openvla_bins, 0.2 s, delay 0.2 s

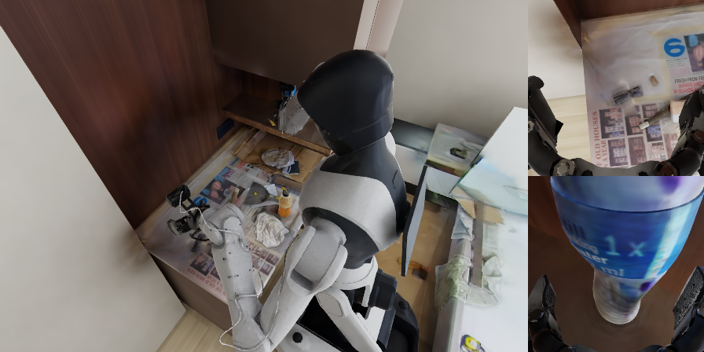R 115 -372 1392, 1 -59 81, 100 1 0, 120. L -268 136 977, -64 0 77, 64 -55 54, 120. Camera 1099, 0 -67 -74

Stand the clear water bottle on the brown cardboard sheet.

128 128 128 128 128 128 247 128 128 128 128 128 128 255
